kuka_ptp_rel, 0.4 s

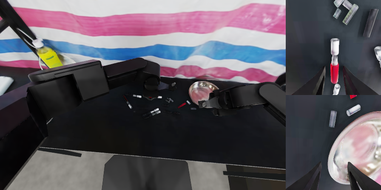R joints -15 47 31 -100 -8 62 55, 457 -290 38, 28 2 -96, 95 10 28, 46. L joints 53 -8 -82 65 45 -37 -73, 524 -17 13, 0 0 -100, -99 10 0, 32. Torso joints 60. Base. Camera 219 23 556, 50 0 -87, -1 -100 0

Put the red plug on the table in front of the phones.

R: PTP_REL {A1 0.46, A2 0.00, A3 -0.19, A4 -0.99, A5 -2.92, A6 -0.01, A7 3.16}
R: GRIP(46.6)
L: PTP_REL {A1 0.06, A2 -0.05, A3 0.00, A4 0.24, A5 0.16, A6 0.01, A7 -0.12}
L: GRIP(0.0)
